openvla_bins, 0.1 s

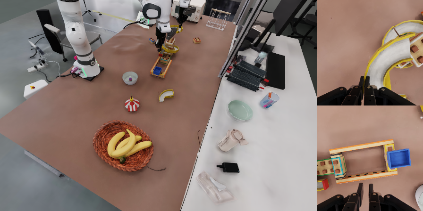R 7 -438 1122, -7 59 80, -46 69 -55, 14. L 199 -728 1315, -7 59 80, -82 42 -38, 4. Camera 851, 7 -59 -81

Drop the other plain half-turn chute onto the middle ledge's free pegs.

128 128 128 128 128 128 39 118 133 126 130 120 116 0
